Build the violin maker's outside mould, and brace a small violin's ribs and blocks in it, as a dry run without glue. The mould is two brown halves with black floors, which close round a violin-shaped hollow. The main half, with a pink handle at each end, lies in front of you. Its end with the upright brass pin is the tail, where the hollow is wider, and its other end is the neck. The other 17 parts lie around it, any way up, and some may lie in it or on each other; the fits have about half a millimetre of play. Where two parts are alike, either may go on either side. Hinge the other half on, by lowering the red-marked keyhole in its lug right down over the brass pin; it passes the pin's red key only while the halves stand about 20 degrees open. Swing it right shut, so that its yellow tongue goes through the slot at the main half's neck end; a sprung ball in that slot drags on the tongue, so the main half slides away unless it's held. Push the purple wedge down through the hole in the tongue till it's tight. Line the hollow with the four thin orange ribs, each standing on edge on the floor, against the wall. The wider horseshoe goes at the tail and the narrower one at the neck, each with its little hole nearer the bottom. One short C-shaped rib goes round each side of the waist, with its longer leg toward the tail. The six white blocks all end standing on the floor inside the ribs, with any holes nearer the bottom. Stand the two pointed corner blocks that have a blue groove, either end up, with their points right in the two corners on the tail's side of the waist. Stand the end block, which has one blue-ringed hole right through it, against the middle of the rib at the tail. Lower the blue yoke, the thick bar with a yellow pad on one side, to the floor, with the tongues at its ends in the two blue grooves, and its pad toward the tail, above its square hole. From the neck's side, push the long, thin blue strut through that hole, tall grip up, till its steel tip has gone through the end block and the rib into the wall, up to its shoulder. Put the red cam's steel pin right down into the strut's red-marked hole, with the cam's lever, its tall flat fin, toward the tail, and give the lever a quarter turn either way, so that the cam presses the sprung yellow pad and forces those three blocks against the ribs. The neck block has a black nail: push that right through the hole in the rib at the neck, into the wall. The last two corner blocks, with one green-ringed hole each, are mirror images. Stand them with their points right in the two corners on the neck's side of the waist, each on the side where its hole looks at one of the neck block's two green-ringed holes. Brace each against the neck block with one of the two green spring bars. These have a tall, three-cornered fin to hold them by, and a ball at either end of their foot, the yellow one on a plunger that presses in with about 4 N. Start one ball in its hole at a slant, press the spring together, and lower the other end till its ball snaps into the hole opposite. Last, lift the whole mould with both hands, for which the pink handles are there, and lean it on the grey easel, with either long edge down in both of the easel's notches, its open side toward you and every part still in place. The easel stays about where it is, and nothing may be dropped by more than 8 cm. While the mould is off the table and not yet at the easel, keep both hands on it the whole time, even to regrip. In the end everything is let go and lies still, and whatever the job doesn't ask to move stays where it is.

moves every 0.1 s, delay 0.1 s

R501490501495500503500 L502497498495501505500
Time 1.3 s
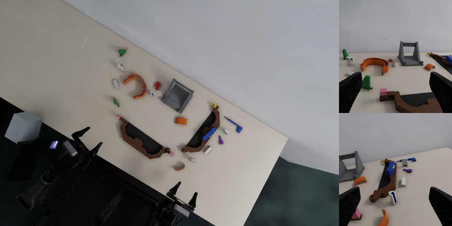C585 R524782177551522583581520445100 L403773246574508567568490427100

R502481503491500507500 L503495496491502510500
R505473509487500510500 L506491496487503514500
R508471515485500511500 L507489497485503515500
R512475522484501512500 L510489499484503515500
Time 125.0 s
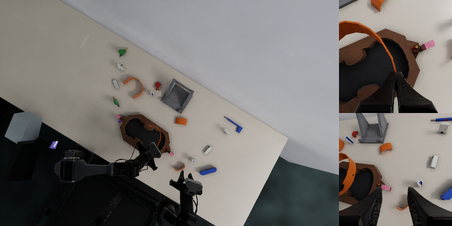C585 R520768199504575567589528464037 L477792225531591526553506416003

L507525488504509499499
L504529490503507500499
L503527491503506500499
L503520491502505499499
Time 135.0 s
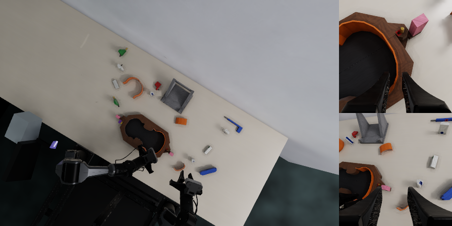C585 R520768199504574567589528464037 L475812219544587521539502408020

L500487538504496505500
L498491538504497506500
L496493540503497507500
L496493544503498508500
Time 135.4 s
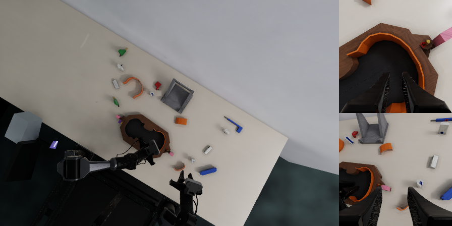C585 R520768199504574567589528464037 L476810231539588525542508409020

L496493533502498506500
L494493533501498506500
L492494536501498507500
L491493542501499508500
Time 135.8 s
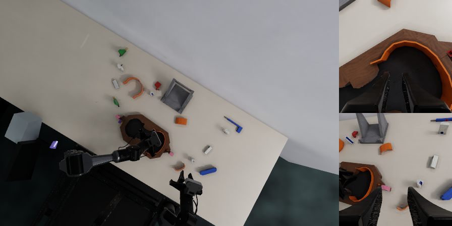C585 R520768199504574567589528464037 L475810243532590528542512410020

L492493531501499506500
L490493531500499506500
L488494534498499506500
L487494540498500507500
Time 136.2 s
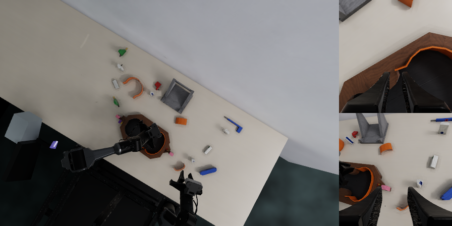C585 R520768199504574567589528464037 L473810254526592528542516411020

L489494530498500506500
L487494528498500506500
L486494531497501506500
L484493536496502506500
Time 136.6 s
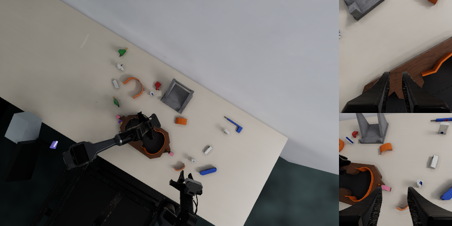C585 R520768199504574567589528464037 L470811265520594526541516410020

L486493528497501504500
L484493527496502504500
L483493529496502504500
L481493534495504504500
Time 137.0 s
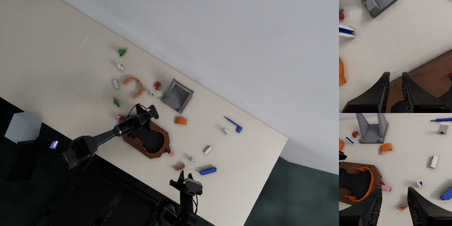C585 R520768199504574567589528464037 L466811275516596522539515409020

L484493525496502503500
L482493525495503502500
L480493527494503502500
L478493531493505501500
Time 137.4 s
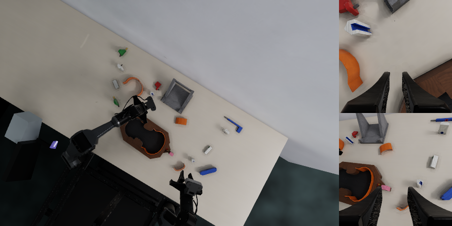C585 R520768199504574567589528464037 L461812286513598517536512407020

L482493523495503501500
L483492519496504500500
L484492517496504500500
L485492516495505499500
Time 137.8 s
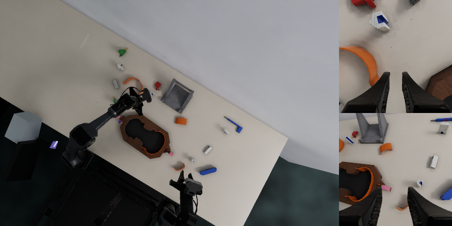C585 R520768199504574567589528464037 L455812295513598512532507406020

L485492516496504499500
L487492512496503499500
L490492508497503499500
L492492505497502499500
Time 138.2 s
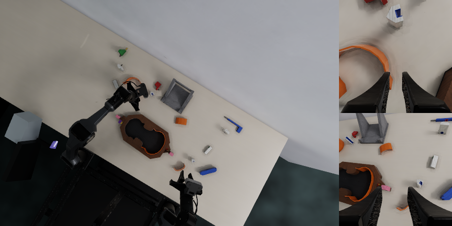C585 R520768199504574567589528464037 L451813301515599508529504404020

L493493504498502499500
L494493504498502499500
L494493504498502499500
L494492505498502499500
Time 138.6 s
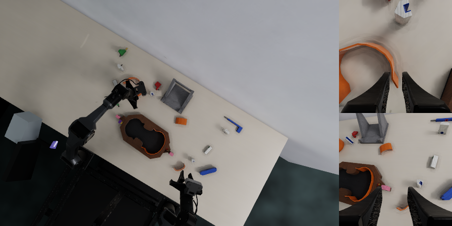C585 R520768199504574567589528464037 L449813303515599507527502404020

L495492503
L497491500
L498491498
L499491497
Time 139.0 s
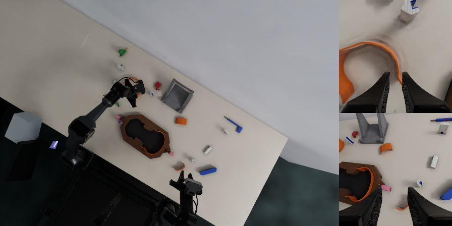C585 R520768199504574567589528464037 L448814305516599506526502403020

L499491497
L499491497
L499491497
L499491498
L500492500
